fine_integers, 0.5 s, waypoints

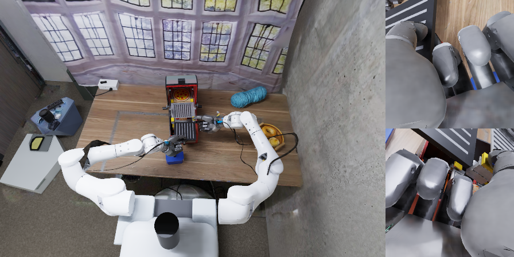R 587 -51 206, 6 100 0, -1 0 100, 25, tips -43 -148 235, -43 -183 236, -15 -137 142, 7 -135 145, 23 -142 130. L 458 -6 205, 48 -87 -11, -19 2 -98, 3, tips -32 157 225, -32 170 226, -12 139 145, 10 140 147, 28 145 133. Camera -161 -49 1350, 52 0 -86, 4 -100 2
58721,-5131,20615,555,21912,21894,2464,-4348,-14759,23484,-4250,-18280,23623,-1455,-13669,14233,739,-13538,14503,2306,-14157,12972,45829,-622,20457,-7086,20655,-19192,266,-3150,15728,22473,-3208,16993,22610,-1225,13914,14475,1023,14033,14669,2834,14483,13333

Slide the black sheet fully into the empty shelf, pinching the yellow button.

58721,-5131,20614,558,21922,21898,0,-4345,-14761,23482,-4246,-18268,23620,-1456,-13669,14232,738,-13541,14496,2306,-14157,12971,45110,-265,20865,-7163,20184,-19193,0,-3161,15707,22488,-3206,16983,22605,-1227,13917,14467,1023,14033,14668,2834,14484,13331
